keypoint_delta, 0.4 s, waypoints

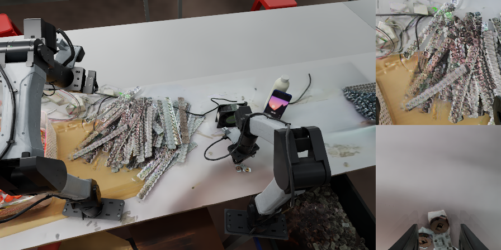R 224 815 409, 0 100 -2, 86 1 51, 36. L -319 519 501, 4 87 49, 100 0 -9, 98. Camera 842, 2 82 57, 100 -3 0

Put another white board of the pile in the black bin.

R499516498498500497503499506 L500500500500500500500500500
